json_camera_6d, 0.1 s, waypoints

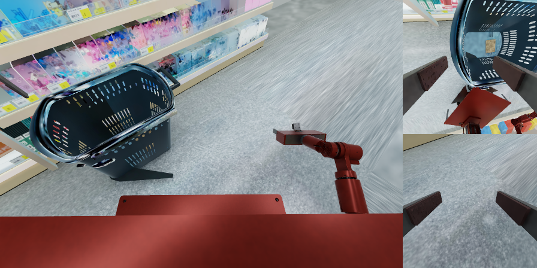R 407 -15 847, 1 -22 98, 100 -2 -1, 94. L -536 -90 483, 14 45 88, 79 -58 18, 76. Base. Camera 882, 0 -56 -83
{"right": {"position": [0.407, -0.015, 0.847], "rotation": [-0.020, -0.976, -0.217, 1.000, -0.017, -0.013], "gripper": 0.094}, "left": {"position": [-0.536, -0.090, 0.483], "rotation": [-0.591, -0.675, 0.441, 0.795, -0.581, 0.176], "gripper": 0.076}, "base": [0.000, 0.000, 0.000]}

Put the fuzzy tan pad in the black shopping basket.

{"done": true}
